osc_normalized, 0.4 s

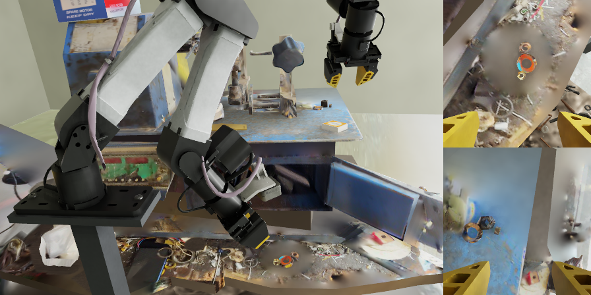R 450 -126 333, 41 7 -91, 17 -98 0, 48. L 175 81 104, 28 -46 -84, -85 -52 -1, 60. Camera -409 4 545, 90 19 -40, 17 -98 -9

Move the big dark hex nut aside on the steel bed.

[0.040, 0.068, -0.071, -0.001, -0.003, 0.005, 0.05, 0.034, -0.064, -0.192, -0.069, -0.037, -0.072, -0.22]
